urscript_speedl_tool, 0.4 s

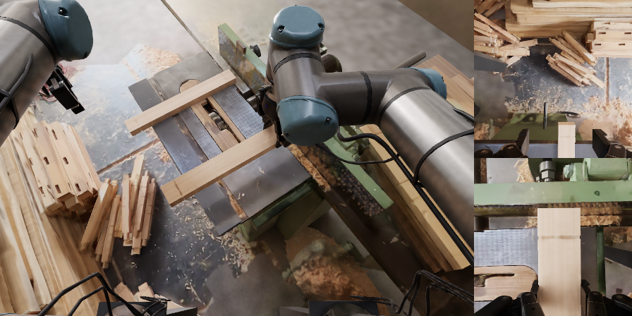R 85 590 350, 0 100 1, 53 1 -85, 48. L -375 516 405, 0 100 0, -56 0 83, 75. Camera 755, -1 90 44, 100 1 0

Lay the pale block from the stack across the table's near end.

speedl(in_tool([0.002, 0.001, 0.193, 0.00, 0.00, 0.01]), a=5) # right
rq_move(236) # right
speedl(in_tool([0.000, 0.000, 0.000, 0.00, 0.00, 0.00]), a=5) # left
rq_move(37) # left
